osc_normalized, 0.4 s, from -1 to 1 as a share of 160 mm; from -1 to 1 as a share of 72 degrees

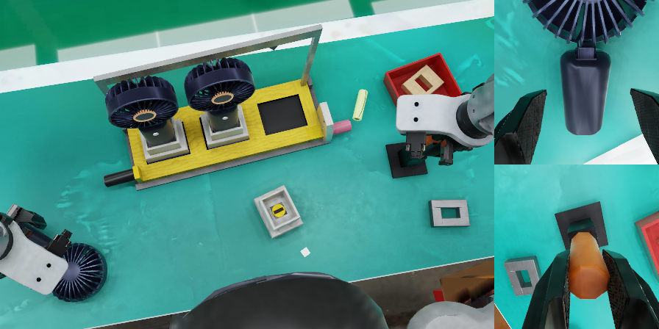R 245 -271 89, 5 17 -98, 95 -30 0, 22. L 201 319 49, 5 8 -100, -76 64 2, 64. Camera 98 16 731, 24 -4 -97, -17 -99 0

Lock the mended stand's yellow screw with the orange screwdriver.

[0.000, 0.000, 0.000, 0.000, 0.000, 0.000, 1.00, 0.004, 0.014, -0.189, -0.002, 0.002, -0.001, -0.55]
